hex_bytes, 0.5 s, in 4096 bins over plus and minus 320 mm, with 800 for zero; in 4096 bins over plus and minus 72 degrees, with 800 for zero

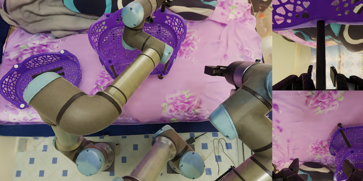R 302 578 244, 4 87 50, -100 1 5, 88. L 117 613 648, 48 41 78, -85 0 52, 39. Camera 1034, -3 96 27, 100 3 0

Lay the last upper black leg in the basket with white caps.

8008008008008008000007FE80082B800800800FF5
